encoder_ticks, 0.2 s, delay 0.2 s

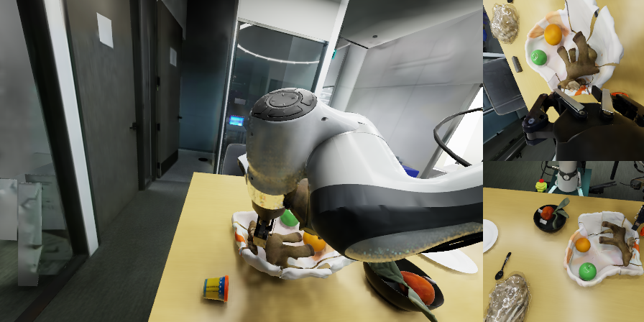R joints 12 9 39 -122 -47 125 13, 451 376 152, 44 -24 -86, -80 33 -50, 72. Camera 106 520 441, 93 -14 -33, -9 -98 16
2184,2154,2490,664,1516,3475,2192,72

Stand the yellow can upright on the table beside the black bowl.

2148,2075,2513,498,1894,3805,1755,73
